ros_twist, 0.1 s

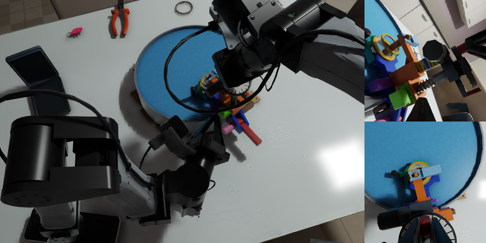R 307 -8 210, 40 27 -87, 55 -84 -1, 12. L 229 18 137, 98 -19 -5, -6 -53 84, 0. Camera -88 -1 737, 46 12 -88, 13 -99 -7

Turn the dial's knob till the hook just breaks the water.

right_twist: {linear: {x: 0.012, y: -0.041, z: -0.001}, angular: {x: 0.00, y: 0.00, z: 0.00}}
right_gripper: {position: 0.006}
left_twist: {linear: {x: 0.000, y: 0.000, z: 0.000}, angular: {x: 0.00, y: 0.00, z: 0.00}}
left_gripper: {position: 0.000}
